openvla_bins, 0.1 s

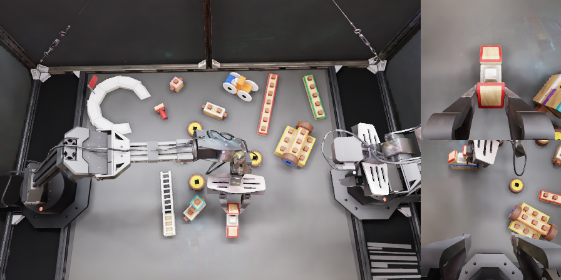R 292 68 697, -43 30 85, -4 -95 31, 51. L 63 190 834, 0 73 68, -100 -2 2, 31. Camera 925, -1 -31 -95

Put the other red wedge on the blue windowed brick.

128 128 128 128 128 128 235 128 127 128 129 128 128 0
